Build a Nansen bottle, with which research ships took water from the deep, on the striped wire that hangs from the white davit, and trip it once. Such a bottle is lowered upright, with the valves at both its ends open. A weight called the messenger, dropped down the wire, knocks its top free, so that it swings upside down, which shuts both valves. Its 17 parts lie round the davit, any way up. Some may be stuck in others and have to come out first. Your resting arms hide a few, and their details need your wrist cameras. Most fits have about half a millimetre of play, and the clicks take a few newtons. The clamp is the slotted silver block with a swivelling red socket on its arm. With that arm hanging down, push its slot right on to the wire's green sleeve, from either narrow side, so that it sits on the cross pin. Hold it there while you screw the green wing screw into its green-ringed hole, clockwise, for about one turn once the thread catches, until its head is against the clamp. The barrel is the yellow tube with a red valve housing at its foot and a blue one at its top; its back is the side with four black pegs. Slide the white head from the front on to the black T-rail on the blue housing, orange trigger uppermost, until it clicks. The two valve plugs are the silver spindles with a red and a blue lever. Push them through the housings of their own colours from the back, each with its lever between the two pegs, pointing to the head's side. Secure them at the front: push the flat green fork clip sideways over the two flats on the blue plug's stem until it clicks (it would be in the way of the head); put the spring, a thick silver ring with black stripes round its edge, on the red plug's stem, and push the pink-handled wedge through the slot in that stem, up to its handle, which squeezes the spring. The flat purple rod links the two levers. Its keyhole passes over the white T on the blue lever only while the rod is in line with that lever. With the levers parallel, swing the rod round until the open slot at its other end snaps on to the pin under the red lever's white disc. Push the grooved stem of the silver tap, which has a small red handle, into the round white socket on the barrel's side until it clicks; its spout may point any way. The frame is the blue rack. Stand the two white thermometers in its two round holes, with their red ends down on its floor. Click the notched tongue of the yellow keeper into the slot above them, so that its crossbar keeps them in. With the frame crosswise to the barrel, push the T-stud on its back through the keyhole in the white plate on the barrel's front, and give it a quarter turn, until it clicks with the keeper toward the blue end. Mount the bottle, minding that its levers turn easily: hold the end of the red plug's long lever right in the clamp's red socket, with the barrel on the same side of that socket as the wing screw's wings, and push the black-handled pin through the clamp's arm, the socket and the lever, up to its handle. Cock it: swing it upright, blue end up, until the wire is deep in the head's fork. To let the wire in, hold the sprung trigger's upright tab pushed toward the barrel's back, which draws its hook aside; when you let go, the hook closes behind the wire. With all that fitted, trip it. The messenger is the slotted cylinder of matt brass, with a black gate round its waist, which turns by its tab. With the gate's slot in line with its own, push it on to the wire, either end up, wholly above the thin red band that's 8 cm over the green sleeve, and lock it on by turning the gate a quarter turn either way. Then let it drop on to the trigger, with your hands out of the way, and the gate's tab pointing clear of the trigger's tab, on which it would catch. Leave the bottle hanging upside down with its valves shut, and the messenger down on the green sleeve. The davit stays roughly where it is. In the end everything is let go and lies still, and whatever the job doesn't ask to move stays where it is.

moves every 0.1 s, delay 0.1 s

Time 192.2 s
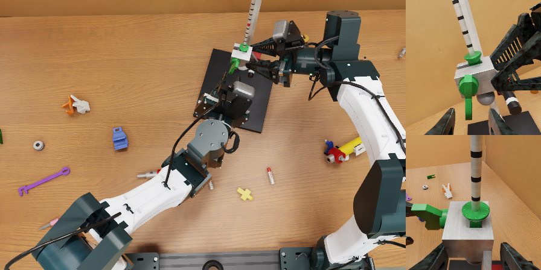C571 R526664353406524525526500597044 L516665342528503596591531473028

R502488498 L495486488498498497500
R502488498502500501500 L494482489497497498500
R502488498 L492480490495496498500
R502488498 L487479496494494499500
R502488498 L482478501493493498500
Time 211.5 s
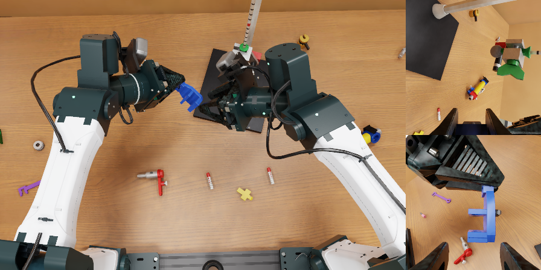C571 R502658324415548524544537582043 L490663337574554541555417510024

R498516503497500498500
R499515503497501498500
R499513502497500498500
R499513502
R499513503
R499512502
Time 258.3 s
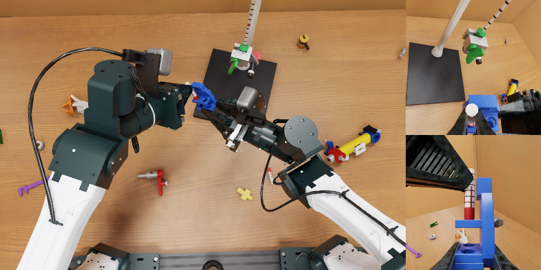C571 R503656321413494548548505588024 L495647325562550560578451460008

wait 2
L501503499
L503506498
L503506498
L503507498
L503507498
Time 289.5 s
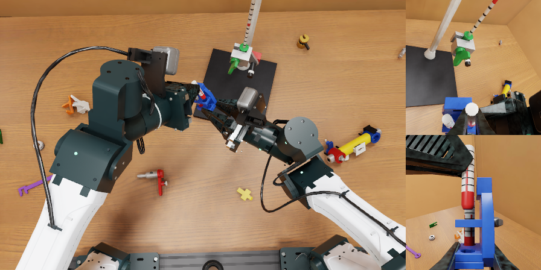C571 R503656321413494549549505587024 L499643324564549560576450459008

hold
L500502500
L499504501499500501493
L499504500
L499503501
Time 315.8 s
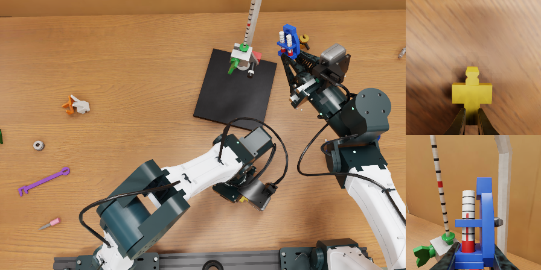C571 R543646344443493582582505557024 L525725290517597482442495419011

L502443520504486490490
L501446519503483489490
L499456517501479489490
L498463515499476489490
L498464512498474488490
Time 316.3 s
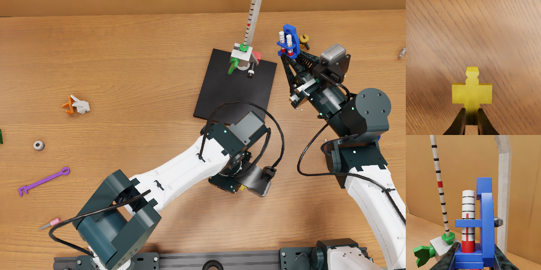C571 R543646344443493582582505557024 L522712295525596488459499409011

L498464511497473487490
L498462511497473487490
L498461511496473486490
L497461510496473486490
L496461510495473485490
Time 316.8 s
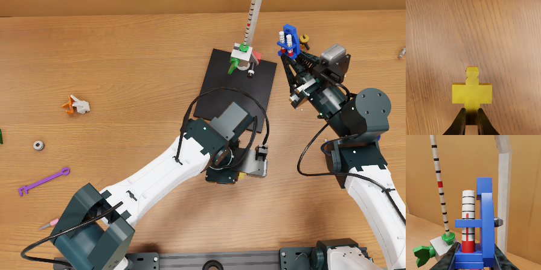C571 R543646344443493582582505557024 L520704300536593496491500400011

L495461509495474485490
L495461509494474484490
L494461508494474484490
L493461507494475484490
R493508495500496499490 L492461506494475484490
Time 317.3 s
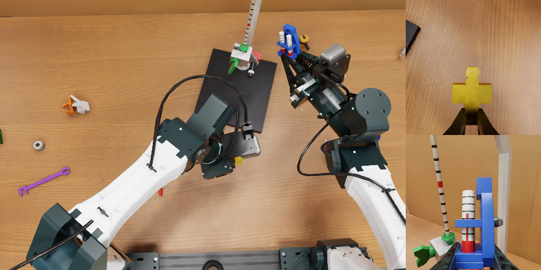C571 R543646344443493582582505557024 L517694304548588506524493403011

R486515491499493497490 L492461505494476483490
R482518490501491495490 L491461505493476483490
R481522489502490492490 L491461504493476483490
R476528486503486489490 L490462504492477482490
R472530482505483487490 L489462502492477482490
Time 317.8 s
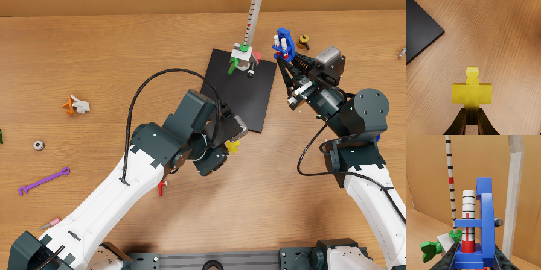C571 R540648343437494577577498563024 L513685306557580516550481416011

R468531478508481486490 L488462502492478481490
R467532475509479486490 L489462500492478481490
R467532472510478486490 L489463500492479481490
R469532471511478486490 L489464500492481481490
R477526475508483490490 L492471500495486485490
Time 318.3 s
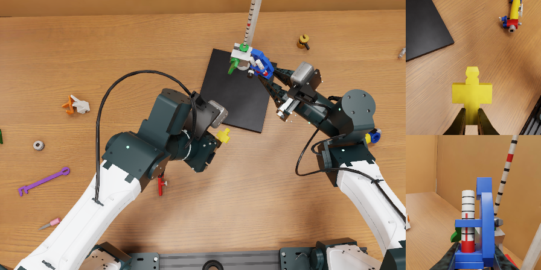C571 R530656337420497560559478578024 L509675308565571527567463436011

R481523477507486492490 L495470502497490487490
R483521479506487494490 L498470503499493489490
R484521480505488494490 L498466505501494490490
R486521481503489495490 L499463506504496490490
R488518483502491496490 L499461506505497490490
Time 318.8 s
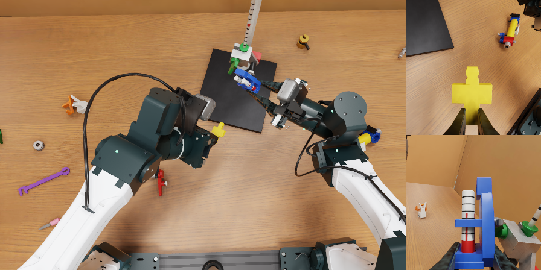C571 R525659332412498548546466582024 L508672309567568530571454447011

R488518484502492496490 L499467506504497491490
R489517485502492496490 L500471506504498492490
R489518484502492496490 L500474507503498493490
R489517485502492497490 L500476508503498494490
R489517485501492497490 L500476508503499494490
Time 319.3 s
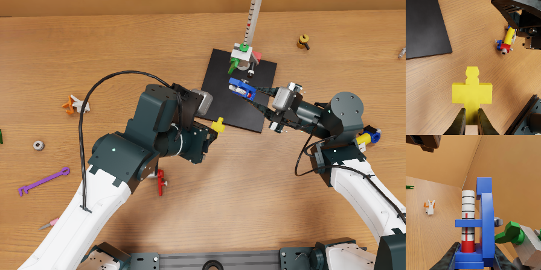C571 R523661329409499542539459583024 L507670311568567531571450450011

R490517486501493497490 L500476507504500495490
R492515487500494498490 L500475505505500495490
R493515489499496498490 L500475504505500495490
R494514490498497499490 L500476503505500495490
R495513491498497499490 L500476503505500495490
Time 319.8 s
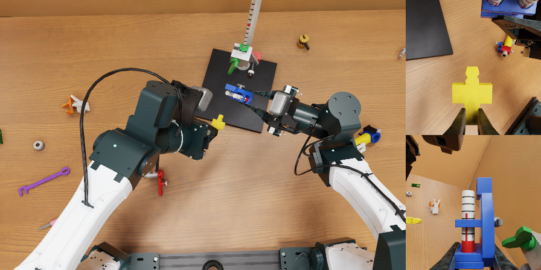C571 R522662328408499538535456583024 L508670312568567531571450451011

R495513491497497499490 L500476503505501495490
R495513491497497499490 L500476503505501495490
R495513492497498499490 L500476503505501495490
R495513492497498499490 L499476503505501495490
R495513492497498499490 L499476503505500495490
R495513492497498500490 L499476503505500495490
R495513492497498500490 L500477502505501495490
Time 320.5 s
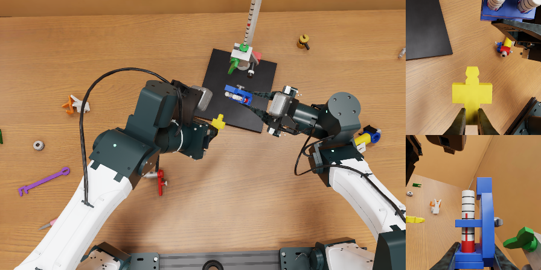C571 R522662327407499538534455583024 L508670312568567531571449451011

R495513492496498499490 L500477502505501495490
R495514492496498499490 L500477502505501495490
R495513492496498499490 L500477502505501496490
R495512492497498499490 L499477503505500496490
R495511493497498500490 L499480502505500496490
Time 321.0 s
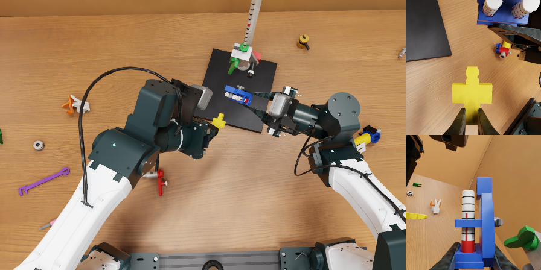C571 R522662327407500538534456583024 L508669312569565531571449451011

R495511492497498500490 L499483501504500497490
R495512492497498499490 L499484500504500497490
R495512492496498499490 L499484500504500497490
R495512492497498499490 L498484501504500497490
R495511492497498500490 L499484501504500497490
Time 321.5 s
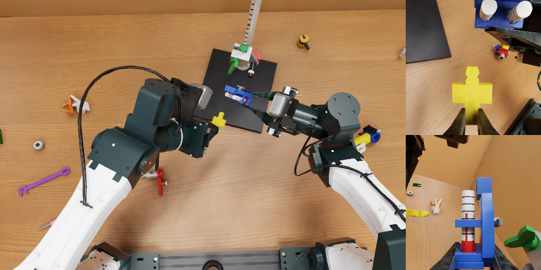C571 R522663327407500538534456583024 L508669312569565531571449451011

R495511492497498500490 L499484501504500497490
R495511492497498500490 L499484500504501497490
R495512492497498499490 L499484500504500497490
R495512492497498499490 L499484501504500497490
R495512492497498499490 L498484501504500497490
R495512492497498500490 L498484500504500497490
R495512492496498500490 L499484500504500497490
R495512492496498499490 L499484501504500497490
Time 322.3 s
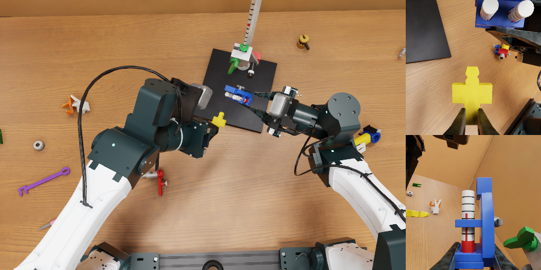C571 R522662327407499538534455583024 L508669312569565531571449451011

R495513492496498499490 L498484501504500497490
R495512492497498499490 L499484500504500497490
R495511492497498500490 L499484500504500497490
R495511492497498500490 L499484500504500497490
R495511492497498499490 L498484501504500497490
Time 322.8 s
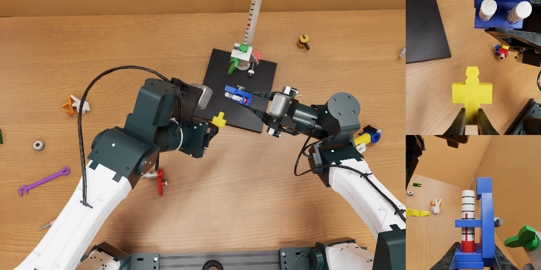C571 R522662327407499538534455583024 L508669312569565531571449451011

R495512493497498499490 L498484501504500497490
R495511493497498499490 L499484500504501497490
R495511492497498500490 L499484500504501497490
R495511492497498500490 L499484500504501497490
R495511492497498500490 L499485500504500497490
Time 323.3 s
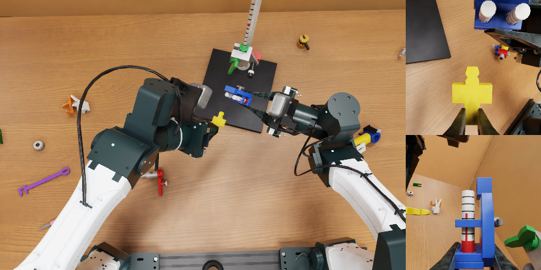C571 R522662327407499538534455583024 L508668312569565531570449451011

R495512492497498499490 L499485500503500497490
R495512492497498499490 L499485500504500497490
R495512493497498499490 L499486500504501497490
R495512492497498500490 L499486500503501497490
R495512492496498500490 L499486500503500498490
R495512493496498499490 L499486500504500498490
R495513493496498499490 L499487500504500498490
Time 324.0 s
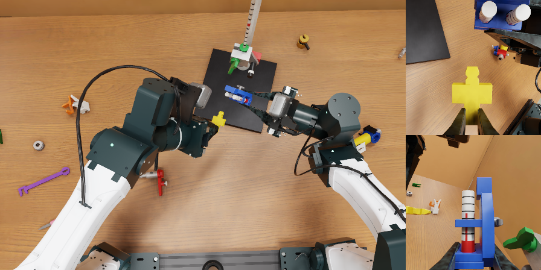C571 R522662327407499538534455583024 L508668312570565532570449451011

R495512493496498499490 L499487500503500498490
R495511493497498500490 L499488500503500498490
R495511493497498500490 L499487500503500498490
R495511492497498500490 L499487500503500498490
R495511492497498499490 L499487500503500498490
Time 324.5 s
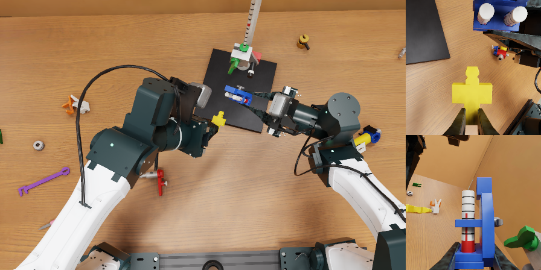C571 R522662327407499538534455583024 L508668312570565532570449451011

R495511492497498499490 L499487500503500498490
R495511492497498499490 L499487500503500498490
R495511492497498500490 L499490499503500498490
R495510492497498500490 L499493499
R495511492497498500490 L499497500
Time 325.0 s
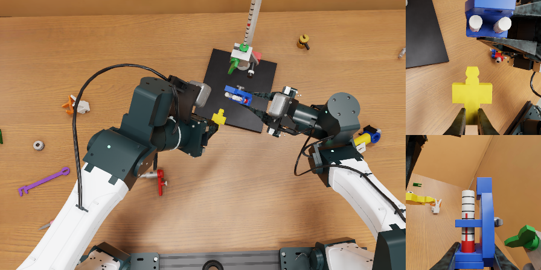C571 R522662327407499538534455583024 L508665312570563533569449449011

R495511492497498499490
R495511492497498499490
R495511492497498499490
R495510492497498500490
R495510492497498500490
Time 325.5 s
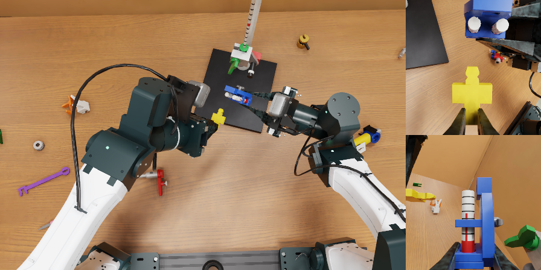C571 R522663327407500538534456583024 L507664313571562533569449449011

R495511492497498500490 L503497501502502500490
R495510492497498500490 L506494502503502500490
R495511492497498499490 L508491503504502500490
R495511492497498499490 L508492504505503500490
R495511492497498499490 L507496504503502501490
R495510492497498500490 L506501502502502502490
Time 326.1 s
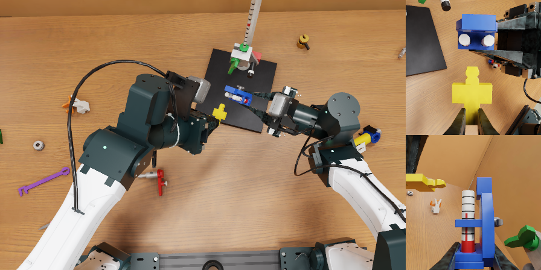C571 R522663327407500538534456583024 L508660314572559536568450447011

R495510492497498500490 L505504501
R495511492497498500490 L505505500
R495511492497498500490 L505505500
R495511492497498499490 L505505500
R495512492496498499490 L504505501
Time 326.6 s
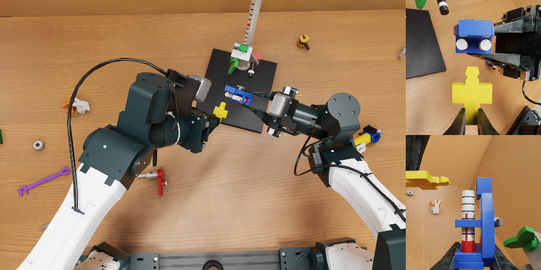C571 R522662327407499538534455583024 L508660314572559536568450446011

R495511492497498499490 L504505501
R495510492497498500490 L503505501
R495510492497498500490 L502503501
R495510492497498500490 L502503501
R495510492497498500490 L502503501
R495510492497498500490 L502503501
R495510492497498500490 L502503501
R495511492497498500490 L502503501
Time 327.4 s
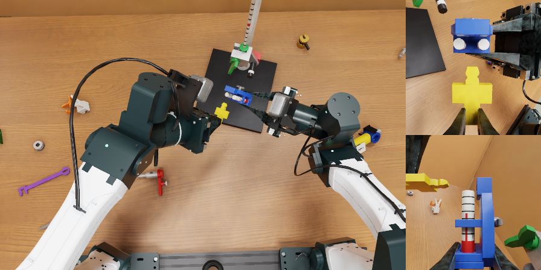C571 R521663327407500537533456583024 L509660314572560535568450446011

R496509494497498500490 L502503501
R498506497 L502503501
R499505497 L501503501
R499504498 L500502502
R499504498
